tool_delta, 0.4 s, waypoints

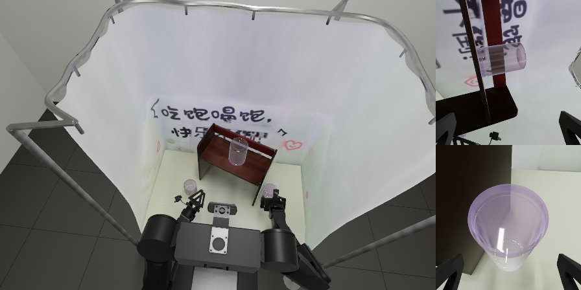R 332 1305 549, 3 58 81, 100 0 -4, 89. L -56 1166 510, 54 -26 80, -7 -96 -26, 99. Camera 1461, 2 82 57, 100 -2 0

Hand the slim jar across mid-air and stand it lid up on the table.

R507498443501502499511 L500500500500500500501
